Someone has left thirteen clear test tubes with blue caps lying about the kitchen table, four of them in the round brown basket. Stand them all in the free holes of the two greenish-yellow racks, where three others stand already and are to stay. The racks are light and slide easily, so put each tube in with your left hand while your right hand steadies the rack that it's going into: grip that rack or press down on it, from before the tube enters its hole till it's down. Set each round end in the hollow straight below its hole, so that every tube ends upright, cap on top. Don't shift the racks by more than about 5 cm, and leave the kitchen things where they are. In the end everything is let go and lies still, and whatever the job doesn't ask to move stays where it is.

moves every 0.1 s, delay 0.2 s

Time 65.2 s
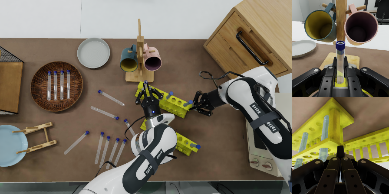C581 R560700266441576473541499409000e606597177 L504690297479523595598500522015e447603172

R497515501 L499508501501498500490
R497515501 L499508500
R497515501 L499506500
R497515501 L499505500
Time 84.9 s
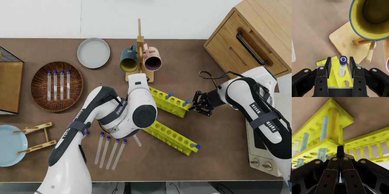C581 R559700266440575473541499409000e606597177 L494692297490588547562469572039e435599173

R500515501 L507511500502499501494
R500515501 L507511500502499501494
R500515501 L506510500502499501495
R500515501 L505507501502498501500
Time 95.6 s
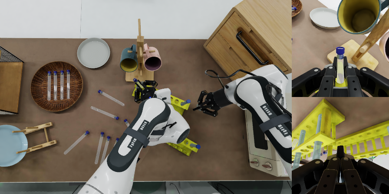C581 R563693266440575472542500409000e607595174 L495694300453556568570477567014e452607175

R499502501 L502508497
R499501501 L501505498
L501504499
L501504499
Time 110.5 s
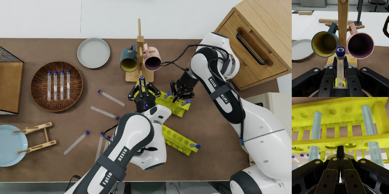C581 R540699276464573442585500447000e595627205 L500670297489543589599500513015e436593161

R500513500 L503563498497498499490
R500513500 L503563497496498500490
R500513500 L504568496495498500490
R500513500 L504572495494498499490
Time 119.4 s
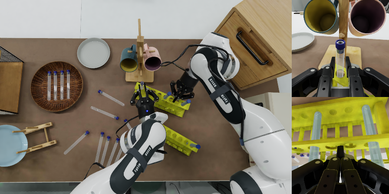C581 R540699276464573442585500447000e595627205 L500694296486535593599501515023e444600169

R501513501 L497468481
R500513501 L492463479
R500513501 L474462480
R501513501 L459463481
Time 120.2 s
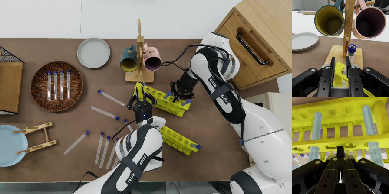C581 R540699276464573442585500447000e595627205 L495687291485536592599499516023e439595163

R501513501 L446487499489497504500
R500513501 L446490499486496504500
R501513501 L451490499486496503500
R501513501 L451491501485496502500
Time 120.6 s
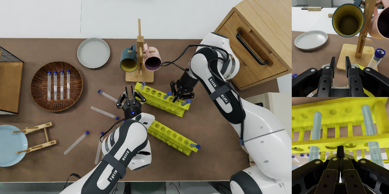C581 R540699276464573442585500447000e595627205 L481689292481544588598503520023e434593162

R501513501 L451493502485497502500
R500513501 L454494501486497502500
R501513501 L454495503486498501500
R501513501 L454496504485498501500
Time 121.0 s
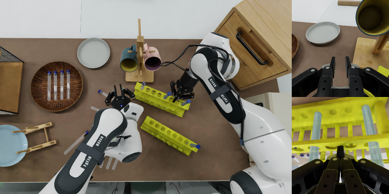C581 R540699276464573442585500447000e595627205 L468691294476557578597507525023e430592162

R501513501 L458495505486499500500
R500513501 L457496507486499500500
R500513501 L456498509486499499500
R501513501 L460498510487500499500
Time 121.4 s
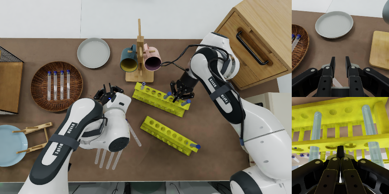C581 R540699276464573442585500447000e595627205 L455694296472569567595510528023e427592163

R501513501 L460501512487500499500
R500513501 L459503514486501498500
R500513501 L465502513488501498500
R501513501 L463503515487501497500
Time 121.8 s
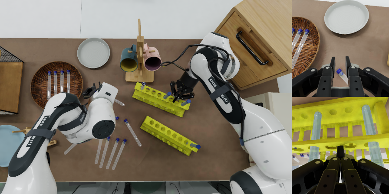C581 R540699276464573442585500447000e595627205 L442698298471578555594513530023e425593166

R501513501 L463504515486502497500
R501513501 L470501512488502498500
R501513501 L467502512486502498500
R500513501 L466503511484502497500
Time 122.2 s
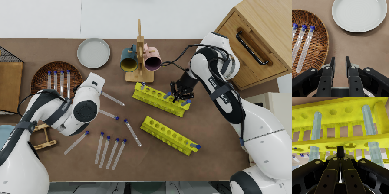C581 R540699276464573442585500447000e595627205 L431702302475586544595513530023e422595171

R501513501 L475499508487502497500
R501513501 L473500510486503496500
R501513501 L472501509484503496500
R500513501 L470502509481504494500
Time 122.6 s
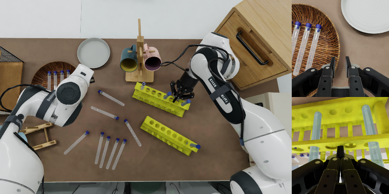C581 R540699276464573442585500447000e595627205 L421706304477592532595513530023e420598177

R500513501 L468503511481505493500
R501513501 L471503512481506492500
R501513501 L474502512480507491500
R500513501 L485498510486507492500
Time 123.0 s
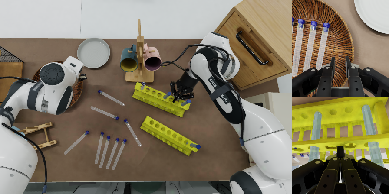C581 R540699276464573442585500447000e595627205 L411710305483597515595513527023e416603184

R501513501 L488496510486508491500
R501513501 L490495508486508491500
R501513501 L492492506488507492500
R500513501 L492491507488508492500
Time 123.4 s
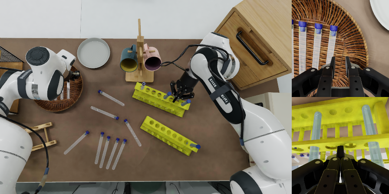C581 R540699276464573442585500447000e595627205 L405714307489599500597510522023e412610192

R500513501 L493491506488508491500
R501513501 L494490505489509491500
R501513501 L496489506492507492500
R501513501 L496489506493507492500
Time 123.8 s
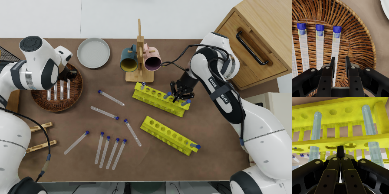C581 R540699276464573442585500447000e595627205 L402716307494599489598508517023e409618198

R500513501 L497488505492508492500
R501513501 L497487504493508492500
R501513501 L497486505494507493500
R501513501 L497487505496506493500
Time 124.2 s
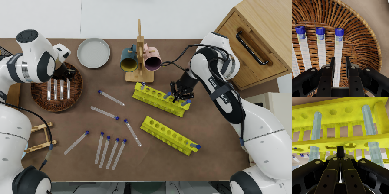C581 R540699276464573442585500447000e595627205 L400717308497598481599505513023e408625203

R500513501 L499485504497505494500
R501513501 L500484503499505495500
R501513501 L501483501500504495500
R501513501 L502482500500504496500
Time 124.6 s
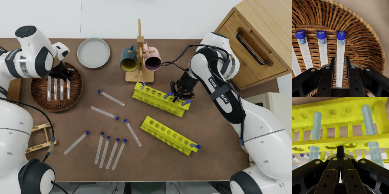C581 R540699276464573442585500447000e595627205 L399719309499597477599504511023e407631206

R500513501 L502481499500504496500
R501513501 L502481499500504496500
R501513501 L501484499500503496500
R500513501 L500488498500502497500
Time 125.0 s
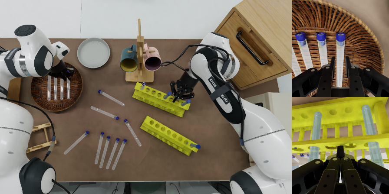C581 R540699276464573442585500447000e595627205 L400717309500597478600502509023e406632206

R501513501 L500493497
R501513501 L501497497
R501513501 L501499497
R500513501 L501500497
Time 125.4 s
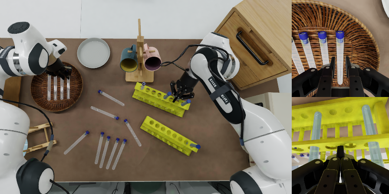C581 R540699276464573442585500447000e595627205 L399714309502597478600499507023e406632206

R501513501 L500500497
R501513501 L500500497
R500513501 L500500497
R500513501 L500500498
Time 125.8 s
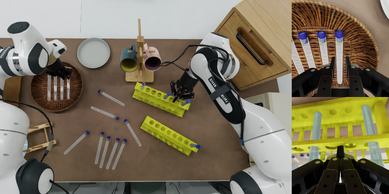C581 R540699276464573442585500447000e595627205 L400714309503597478600499507023e406631206

R501513501
R501513501
R501513501
R501513501 L499501502
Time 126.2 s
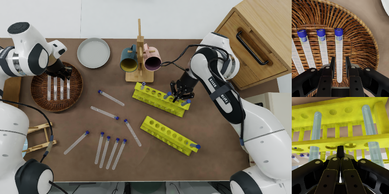C581 R540699276464573442585500447000e595627205 L400714308503597477600499507023e406631206

R500513501 L499501502
R501513501 L499501502
R501513501 L499507502
R500513501 L498513502
R500513501 L498519503
R501513501 L498522503
R501513501 L498520504
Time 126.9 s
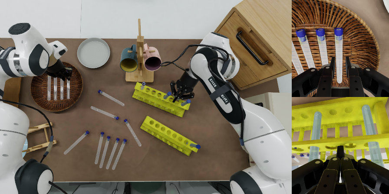C581 R540699276464573442585500447000e595627205 L400716308502597477600499507023e406630205

R501513501 L499518504
R501513501 L499516505
R500513501 L499514506
R500513501 L499513506
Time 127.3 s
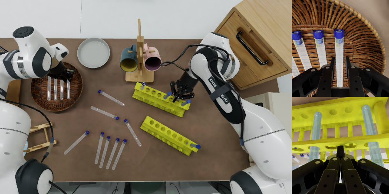C581 R540699276464573442585500447000e595627205 L400720307502597477600499507023e405631206

R501513501 L498512506
R501513501 L498510506501499501478
R501513501 L498508507501499501478
R501513501 L499506507501500501480
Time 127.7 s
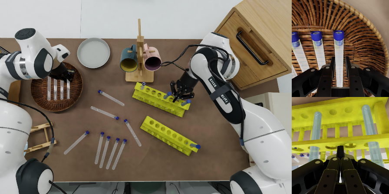C581 R540699276464573442585500447000e595627205 L400722307502597477600499507021e405631206

R500513501 L500506507501500500486
R501513501 L501496507501500501486
R501513501 L501486507501500501486
R500513501 L505470506
R501513501 L509456504501499501490
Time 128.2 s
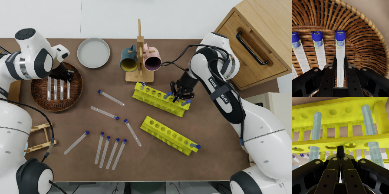C581 R540699276464573442585500447000e595627205 L400721307502597477600499507015e406631205

R501513501 L518443497503495502490
R501513501 L527434492505492503490
R500513501 L537432484508489504490
R500513501 L544434477511487505490
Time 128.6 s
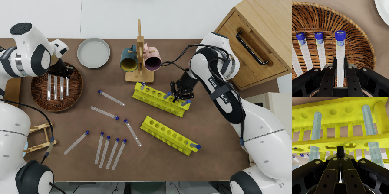C581 R540699276464573442585500447000e595627205 L403709311501598482600501510015e408626203

R501513501 L550441473513487506490
R501513501 L552448468514487507490
R501513501 L553454465515488508490
R500513501 L551459464515488510490
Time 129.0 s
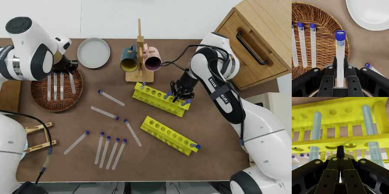C581 R540699276464573442585500447000e595627205 L418691309498600495598503522015e414612193

R500513501 L545466466514490510490
R501513501 L540471470513492509490
R501513501 L535476474513493508490
R501513501 L533478478513494508490
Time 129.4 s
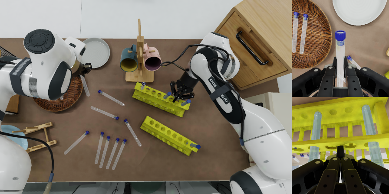C581 R540699276464573442585500447000e595627205 L435680302490599508594506532015e420600179

R501513501 L534479480513495508490
R500513501 L535480481512496508490
R501513501 L538480482513496507490
R501513501 L539480483513497507490
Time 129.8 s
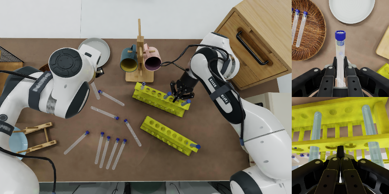C581 R540699276464573442585500447000e595627205 L447674297483597519592509538015e424595170

R501513501 L537482485513497507490
R500513501 L538483485513498507490
R500513501 L539483487514498507490
R501513501 L534485489513498507490
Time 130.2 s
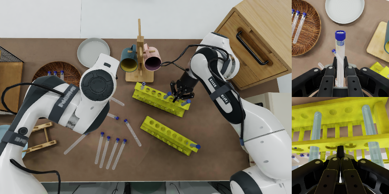C581 R540699276464573442585500447000e595627205 L459669293476593529590510541015e427593165

R501513501 L536486490514499507490
R501513501 L538486490516500507490
R501513501 L530488492514500506490
R500513501 L533489492515501506490
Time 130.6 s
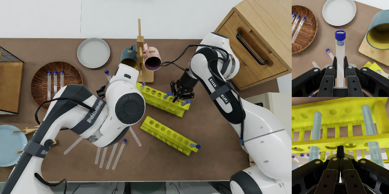C581 R540699276464573442585500447000e595627205 L471667291470586540589511543015e430592162

R500513501 L536488493517501507490
R501513501 L539489495519502507490
R501513501 L543491495520503507490
R500513501 L542495498520505507490
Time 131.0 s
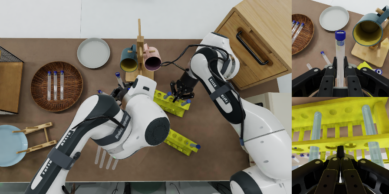C581 R540699276464573442585500447000e595627205 L482664289465577553589511544015e433592161

R500513501 L539498501521505506490
R501513501 L536501505521506506490
R501513501 L534503507521507505490
R500513501 L531505509522508504490
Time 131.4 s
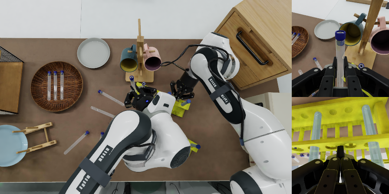C581 R540699276464573442585500447000e595627205 L494664287463562569591509541015e436593160

R501513501 L528505510522509503490
R501513501 L524506510522510502490
R500513501 L521506511522511501490
R501513501 L516506510520511500490
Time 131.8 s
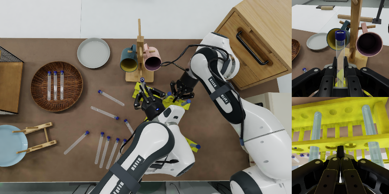C581 R540699276464573442585500447000e595627205 L502666289466544583594506534015e440594161

R501513501 L513506510517510500490
R501513501 L509503507511507499490
R501513501 L507502506507504499490
R501513501 L507501505505503499490
